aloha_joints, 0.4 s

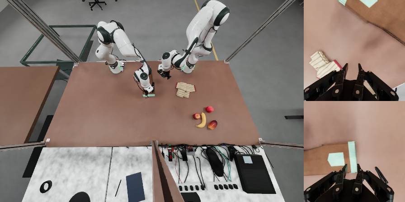R joints 68 29 -22 -113 18 140 -52, 415 -66 70, 1 4 -100, 100 -2 0, 38. L joints -18 -4 -42 -144 1 130 -7, 220 188 127, -6 20 -98, -80 -60 -7, 39. Camera 877 -12 1040, -35 1 -94, 1 100 0
[-0.308, -0.067, -0.731, -2.510, 0.024, 2.261, -0.123, 0.43, 1.192, 0.502, -0.388, -1.965, 0.309, 2.439, -0.915, 0.43]

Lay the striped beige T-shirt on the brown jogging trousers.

[-0.305, -0.272, -0.585, -2.724, -0.046, 2.369, 0.245, 0.42, 1.179, 0.565, -0.382, -1.921, 0.297, 2.429, -0.946, 0.43]
